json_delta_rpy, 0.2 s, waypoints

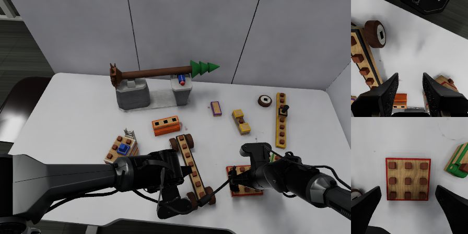R 257 -204 53, 25 5 -97, 18 -98 -1, 99. L 216 46 88, 22 10 -97, -39 92 0, 45. Camera 13 -10 697, 57 6 -82, 11 -99 0

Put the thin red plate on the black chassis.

{"right": {"position": {"x": 1.9, "y": 2.0, "z": -0.3}, "rotation": {"roll": 0.1, "pitch": -0.2, "yaw": -0.1}, "grip": 1.00}}
